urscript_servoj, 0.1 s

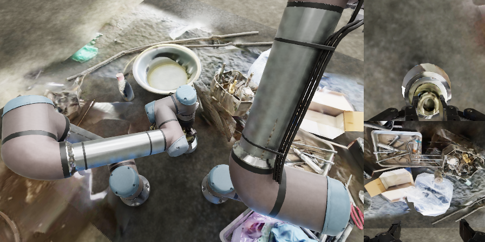R joints -72 -78 -48 -118 83 16, 274 -473 708, 39 -27 -88, 59 81 2, 87. L joints 57 -107 129 -112 -90 -11, 246 -62 154, 0 0 -100, 84 54 0, 32. Camera -183 -49 1037, 48 1 -87, -2 -100 -2
servoj([-1.2628, -1.3576, -0.8307, -2.0559, 1.4464, 0.2873]) # right
rq_move(2) # right
servoj([0.9951, -1.8687, 2.2571, -1.9524, -1.5671, -0.1948]) # left
rq_move(162) # left

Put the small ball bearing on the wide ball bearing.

rq_move(1) # right
servoj([0.9951, -1.8660, 2.2616, -1.9596, -1.5672, -0.1948]) # left
rq_move(120) # left
